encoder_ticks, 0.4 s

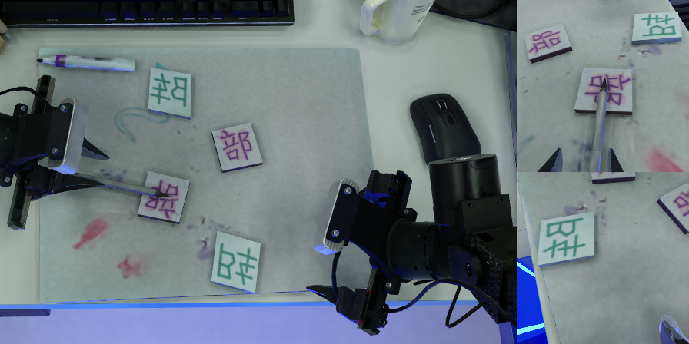R joints 11 72 30 -22 -38 -53, 228 -156 65, 20 66 -72, 95 -30 0, 89. L joints -10 111 62 -29 57 85, 323 102 47, -6 -85 -53, -99 12 -8, 28. Camera -2 -1 874, 37 -9 -93, -1 -100 9
2170,2873,2395,1802,1620,1444,89,1939,3310,2757,1715,2694,3014,28

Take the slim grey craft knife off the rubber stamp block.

2172,2871,2403,1793,1609,1440,89,1939,3310,2755,1705,2703,3019,27
